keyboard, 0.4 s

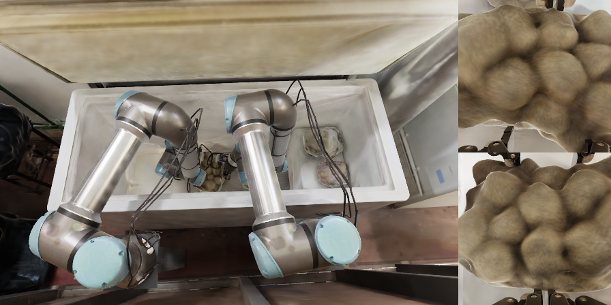R -44 1387 416, -32 94 -13, 9 17 98, 7. L -188 1393 439, 25 96 -15, -7 -14 -99, 67. Camera 1529, -1 93 36, 100 1 0

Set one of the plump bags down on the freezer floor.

R> a5 r2 w2 x1 L> d6 r2
